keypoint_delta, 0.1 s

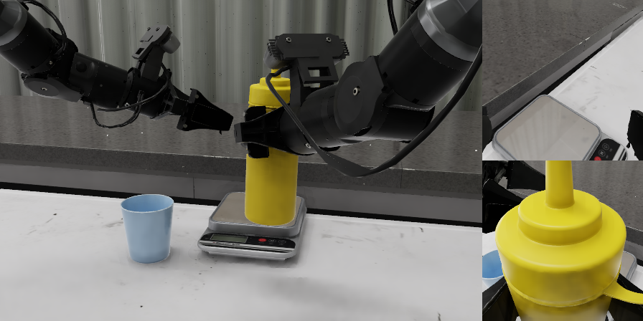R 38 135 613, -37 29 88, 92 1 38, 62. L -47 135 739, 84 37 39, 42 -1 -91, 100. Camera 336, 0 27 96, 100 0 0

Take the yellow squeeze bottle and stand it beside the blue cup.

R511486543484504478455502490 L500500500500500501500499501
